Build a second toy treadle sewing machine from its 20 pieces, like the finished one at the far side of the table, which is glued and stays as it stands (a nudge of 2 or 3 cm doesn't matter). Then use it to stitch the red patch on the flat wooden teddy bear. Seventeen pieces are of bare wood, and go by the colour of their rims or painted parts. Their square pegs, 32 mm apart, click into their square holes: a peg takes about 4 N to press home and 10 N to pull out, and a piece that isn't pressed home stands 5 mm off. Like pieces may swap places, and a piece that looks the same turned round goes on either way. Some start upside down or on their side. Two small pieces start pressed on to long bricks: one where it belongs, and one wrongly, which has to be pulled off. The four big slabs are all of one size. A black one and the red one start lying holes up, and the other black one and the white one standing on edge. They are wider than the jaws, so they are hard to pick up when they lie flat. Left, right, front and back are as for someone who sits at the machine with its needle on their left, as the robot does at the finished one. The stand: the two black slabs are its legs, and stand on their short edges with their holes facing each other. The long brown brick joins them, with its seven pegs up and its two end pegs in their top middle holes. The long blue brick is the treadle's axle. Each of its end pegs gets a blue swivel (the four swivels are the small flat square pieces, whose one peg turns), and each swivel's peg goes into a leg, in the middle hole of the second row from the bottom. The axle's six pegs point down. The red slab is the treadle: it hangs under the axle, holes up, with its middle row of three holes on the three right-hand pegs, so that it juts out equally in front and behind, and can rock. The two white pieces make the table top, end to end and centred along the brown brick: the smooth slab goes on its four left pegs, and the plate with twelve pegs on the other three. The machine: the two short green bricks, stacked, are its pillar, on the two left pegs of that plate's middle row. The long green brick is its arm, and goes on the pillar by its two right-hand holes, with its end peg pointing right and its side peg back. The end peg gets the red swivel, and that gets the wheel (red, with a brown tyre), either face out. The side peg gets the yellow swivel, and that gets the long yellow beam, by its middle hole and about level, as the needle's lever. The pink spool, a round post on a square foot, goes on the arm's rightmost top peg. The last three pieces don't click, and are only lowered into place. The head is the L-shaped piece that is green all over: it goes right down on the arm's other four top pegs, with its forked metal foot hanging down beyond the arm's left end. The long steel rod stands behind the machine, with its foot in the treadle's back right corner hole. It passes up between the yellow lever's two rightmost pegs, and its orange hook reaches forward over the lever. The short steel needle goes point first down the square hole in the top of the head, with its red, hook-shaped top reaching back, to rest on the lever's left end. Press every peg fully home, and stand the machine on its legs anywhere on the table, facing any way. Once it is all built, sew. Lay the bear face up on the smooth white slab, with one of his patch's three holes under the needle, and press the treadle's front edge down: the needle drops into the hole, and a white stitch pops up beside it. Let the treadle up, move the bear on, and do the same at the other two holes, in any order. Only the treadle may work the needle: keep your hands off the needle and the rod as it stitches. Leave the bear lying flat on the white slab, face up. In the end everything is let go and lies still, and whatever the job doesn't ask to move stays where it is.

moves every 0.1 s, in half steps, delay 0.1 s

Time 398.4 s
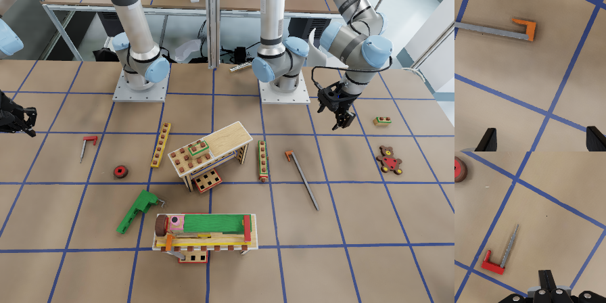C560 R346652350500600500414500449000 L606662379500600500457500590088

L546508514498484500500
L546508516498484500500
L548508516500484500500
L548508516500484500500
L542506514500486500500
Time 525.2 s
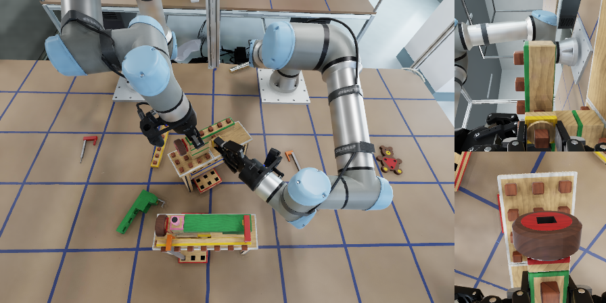C560 R484641339522597514449499586032 L498636337428501570500600499031

hold
L500500502
hold
L500500504
L498500504
L498498504
L498498504
L496496506
L496496506
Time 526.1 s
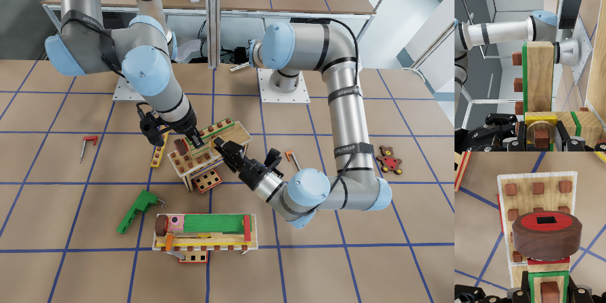C560 R485640339522597514449499586032 L498637338428500570500600500031

L496496508
L494496508
L494496506
L500500500
hold
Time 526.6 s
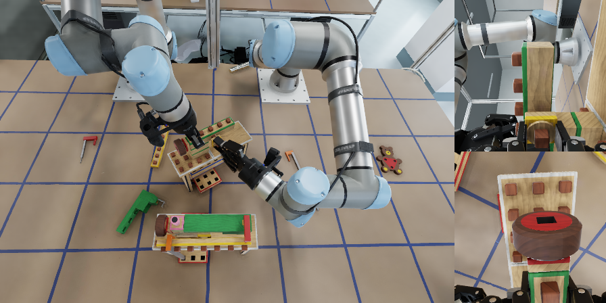C560 R484641339522597514449499586032 L498637338428500569500600500031

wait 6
L500500498
L502498496
L502498496
L504496494
L504496496
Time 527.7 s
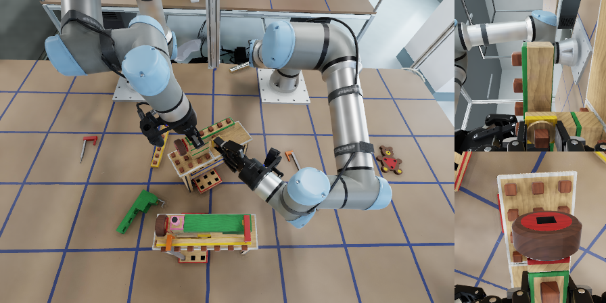C560 R485640339522597514449499586032 L498637338428501570500600499031

L502498496
L502498496
hold
hold
hold
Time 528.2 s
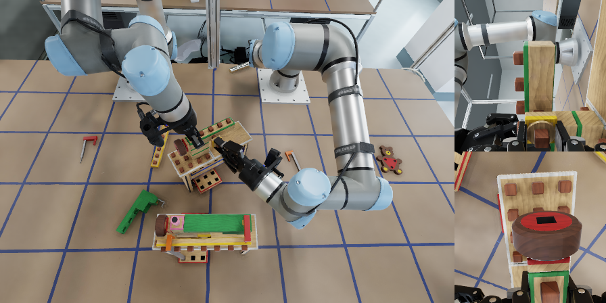C560 R485640339522597514449499586032 L498636337428501570500600499031

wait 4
L500500502500498502490
L502500502
L500500502
L500498504
L498496504
L498496504
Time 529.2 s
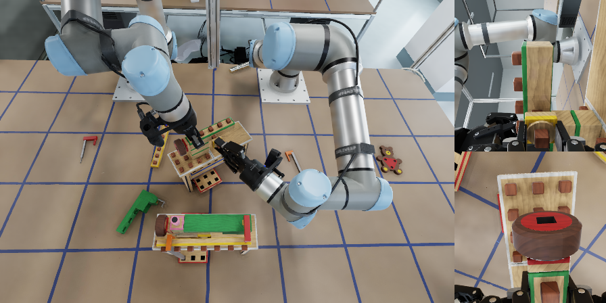C560 R485640339522597514449499586032 L498637337428500569499600500031

L498496504
L496498504
L496498504
L496498506
L496500506
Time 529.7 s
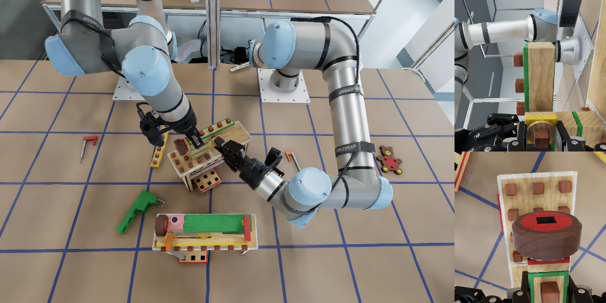C560 R485640339522597514449499586032 L498636338427500569499600500031

L494500506
L496500506
L496500504
L498500504
hold
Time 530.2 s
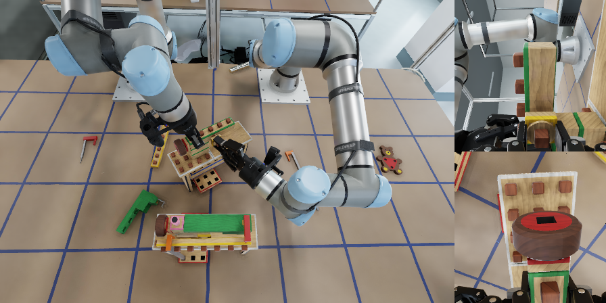C560 R484640339522597514449499586032 L497636339427500569499600500031

L498500502
L498500504
L496500504
L496500506
L496500506
L496500506
L496500506
L496500508
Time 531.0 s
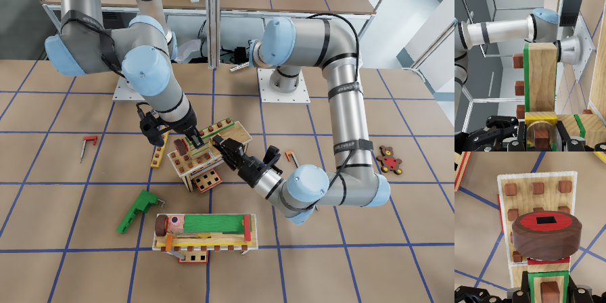C560 R484640339522597514449499586032 L497636339427500569499600500031

L496500506
L496500508
L496500508
L496500508
L496500506
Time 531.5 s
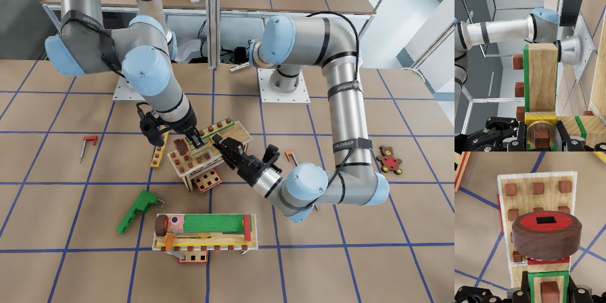C560 R485640339522597514449499586032 L496636340427500569499600500031

L498500504
hold
hold
hold
L498500502498500500529
L498500502498500500529
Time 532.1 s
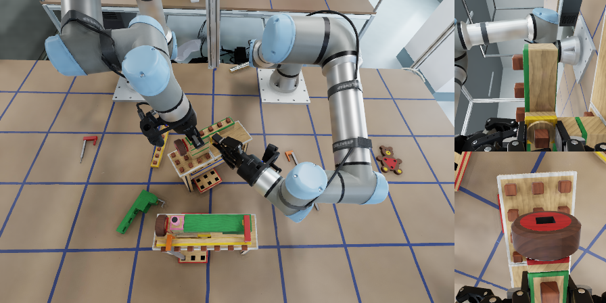C560 R485640339522597514449499586032 L496636341427500568499600499031

L498500502500500500529
L498500502500500500529
L500500500500500500524
L500500500500500500508
hold
